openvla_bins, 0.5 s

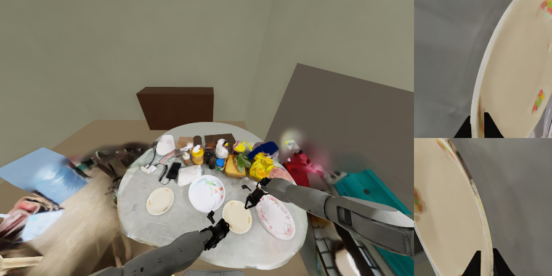R 265 465 780, -61 79 11, 55 32 77, 9. L 124 530 700, 60 27 75, 57 -81 -16, 9. Base. Camera 880, 0 -77 -64

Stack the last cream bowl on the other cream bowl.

129 124 123 128 128 128 0 127 124 124 128 128 128 0 128 128 128
